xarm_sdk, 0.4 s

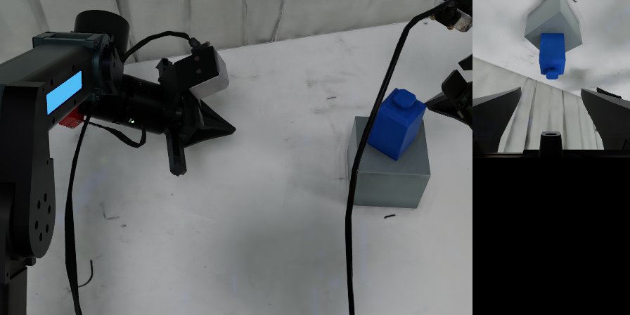R 387 -256 225, 44 35 -83, -63 78 -1, 76. L 452 -12 123, -5 -84 -54, 100 -4 -2, 0. Camera -47 72 776, 57 -11 -82, -19 -98 0
right.set_servo_cartesian([387.3, -255.8, 225.4, -179.3, 34.4, -140.7])
right.set_gripper_position(772)
left.set_servo_cartesian([452.4, -11.8, 123.0, -178.0, 57.2, 89.2])
left.set_gripper_position(0)

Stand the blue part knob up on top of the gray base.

right.set_servo_cartesian([385.1, -255.4, 223.7, -180.0, 33.9, -140.8])
right.set_gripper_position(769)
left.set_servo_cartesian([452.3, -11.8, 122.8, -178.1, 57.2, 89.2])
